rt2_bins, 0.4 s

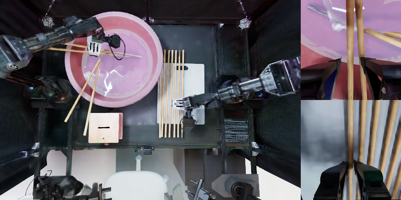R -69 -199 22, -1 0 -100, 3 100 0, 8. L 218 283 116, 0 36 -93, -100 3 1, 29. Camera -123 -1 862, 9 -2 -100, 0 -100 2

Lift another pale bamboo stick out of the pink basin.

0 129 128 131 130 128 128 163 127 128 129 128 128 127 255
